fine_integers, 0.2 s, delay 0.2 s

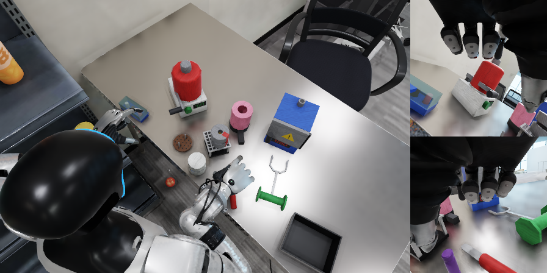R 257 -179 82, 47 37 -80, -73 67 -12, 66, tips 2 -61 140, 1 -151 136, 15 -88 86, 26 -92 78, 38 -100 70. L 287 99 137, 33 -79 -52, 91 12 39, 70, tips -4 61 132, -4 156 130, 11 95 81, 26 99 78, 41 102 69. Camera 1 -184 781, 43 13 -89, 28 -96 0
25725,-17935,8247,-10515,22718,1957,6643,176,-6125,14041,123,-15140,13570,1492,-8785,8560,2626,-9237,7788,3802,-10012,6981,28692,9939,13744,15758,14525,-4191,7042,-386,6122,13157,-428,15593,12957,1111,9504,8108,2611,9913,7768,4051,10245,6860

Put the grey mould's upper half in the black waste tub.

29204,-16381,11670,-14907,21965,2246,7303,63,-5897,14021,-30,-15402,13490,1492,-8785,8560,2626,-9237,7788,3799,-10013,6973,28687,9942,13728,15756,14531,-4180,7353,-376,6149,13161,-414,15564,12967,1111,9504,8109,2611,9913,7768,4051,10245,6860
